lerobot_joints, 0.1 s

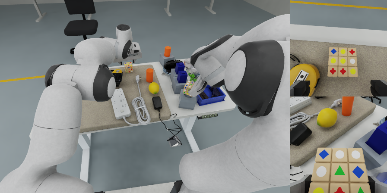R joints -7 -8 -10 -147 45 142 -57, 461 -342 156, 32 38 -87, 77 -64 0, 57. L joints -20 47 3 -68 4 132 18, 778 12 146, 30 -1 -96, 12 -99 4, 77. Camera -119 -2 728, 69 -8 -72, -12 -99 0
{"right_j1.pos": -6.8, "right_j2.pos": -8.2, "right_j3.pos": -10.3, "right_j4.pos": -146.5, "right_j5.pos": 44.8, "right_j6.pos": 142.0, "right_j7.pos": -57.0, "right_grip.pos": 73, "left_j1.pos": -19.7, "left_j2.pos": 46.9, "left_j3.pos": 2.5, "left_j4.pos": -68.4, "left_j5.pos": 4.1, "left_j6.pos": 131.6, "left_j7.pos": 17.5, "left_grip.pos": 98}

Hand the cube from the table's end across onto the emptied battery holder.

{"right_j1.pos": -6.7, "right_j2.pos": -3.7, "right_j3.pos": -10.8, "right_j4.pos": -144.0, "right_j5.pos": 47.3, "right_j6.pos": 142.4, "right_j7.pos": -60.1, "right_grip.pos": 65, "left_j1.pos": -20.2, "left_j2.pos": 50.2, "left_j3.pos": 4.0, "left_j4.pos": -63.9, "left_j5.pos": 6.2, "left_j6.pos": 132.0, "left_j7.pos": 18.3, "left_grip.pos": 100}
